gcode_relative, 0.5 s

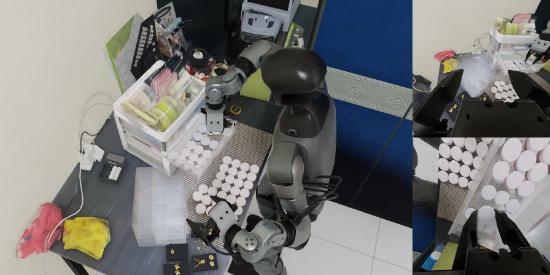R 251 -45 125, -11 14 -98, 93 35 -5, 29. L 157 277 231, 90 -36 -24, -36 -93 5, 82. Camera -49 713 1239, 23 -53 -82, -91 -40 0

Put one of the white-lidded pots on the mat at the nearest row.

T1 G91 G1 X-40.5 Y-1.8 Z53.1 A0.2 B-0.2 C-2.4 S17.9
